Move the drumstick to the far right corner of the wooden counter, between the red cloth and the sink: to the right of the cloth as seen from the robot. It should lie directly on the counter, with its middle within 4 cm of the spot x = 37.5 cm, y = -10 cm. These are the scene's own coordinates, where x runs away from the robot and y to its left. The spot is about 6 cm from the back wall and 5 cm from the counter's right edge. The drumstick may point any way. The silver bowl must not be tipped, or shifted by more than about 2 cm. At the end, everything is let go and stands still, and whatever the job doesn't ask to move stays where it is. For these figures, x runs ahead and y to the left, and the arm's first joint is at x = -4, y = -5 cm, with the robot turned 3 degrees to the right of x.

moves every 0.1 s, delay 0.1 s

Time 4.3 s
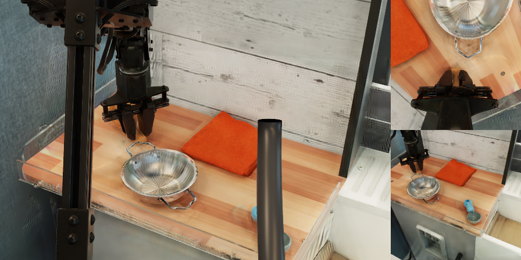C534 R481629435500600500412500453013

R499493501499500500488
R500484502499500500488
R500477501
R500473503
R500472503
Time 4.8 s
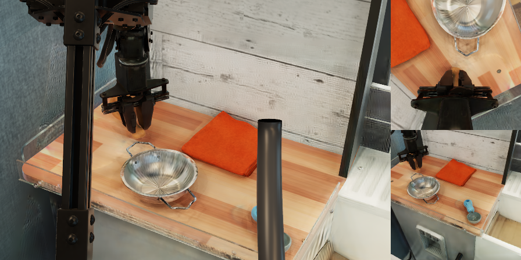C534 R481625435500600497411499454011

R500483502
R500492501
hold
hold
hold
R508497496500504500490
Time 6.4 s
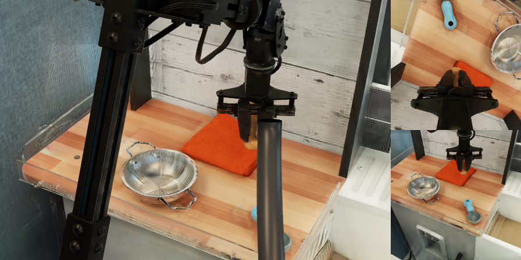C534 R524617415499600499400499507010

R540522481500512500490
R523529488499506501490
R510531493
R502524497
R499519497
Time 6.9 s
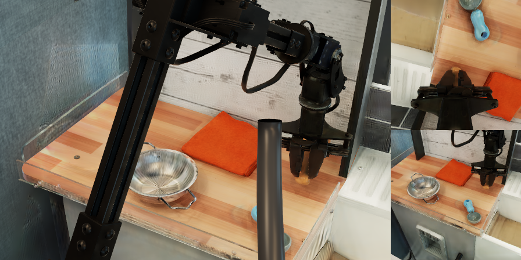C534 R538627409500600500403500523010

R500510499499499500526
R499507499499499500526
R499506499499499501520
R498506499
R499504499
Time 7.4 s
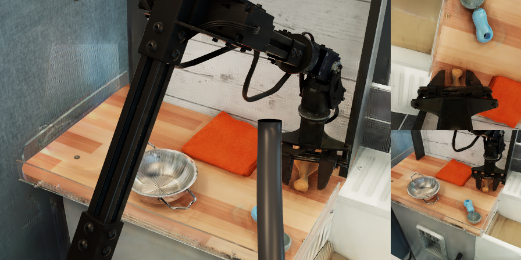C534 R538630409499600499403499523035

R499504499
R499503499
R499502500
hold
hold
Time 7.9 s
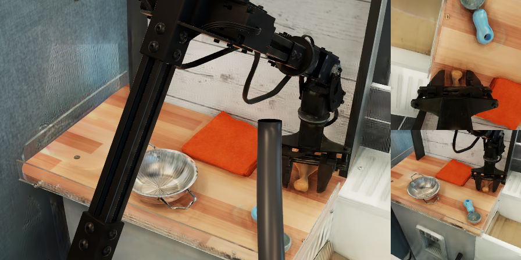C534 R538630409499600499403499523035

R500491501500500500514
R500482500500501500514
R498468496501500499507
R496457493
R494456487
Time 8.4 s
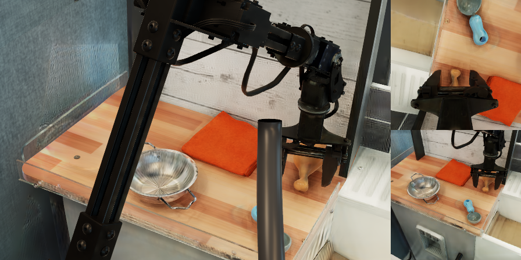C534 R537624407498600498403499523048

R490462481
R494478486
R499489496
R500496499
R499498499
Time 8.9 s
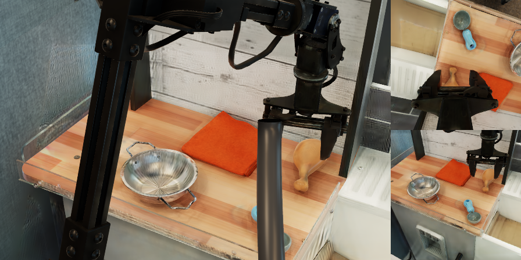C534 R535613403500600500403500523048

R499498499
R500498499
R500498499
hold
hold
hold
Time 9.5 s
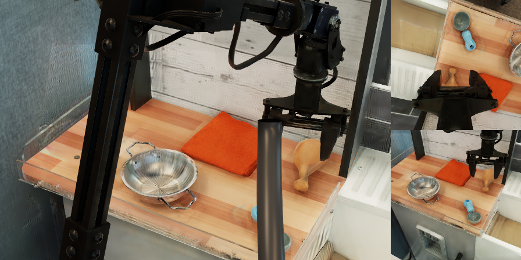C534 R534613403499600500403499523048

hold
hold
hold
hold
hold
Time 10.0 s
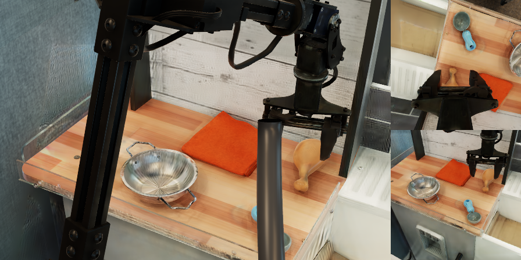C534 R534613402499600500403499523048

hold
hold
hold
hold
hold
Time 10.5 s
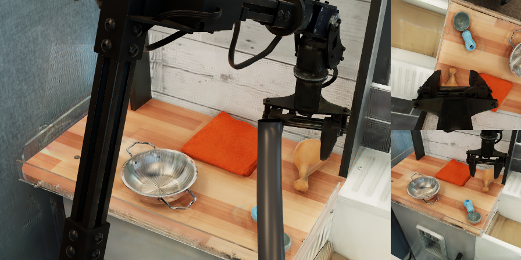C534 R534613402499600500403499523048

done
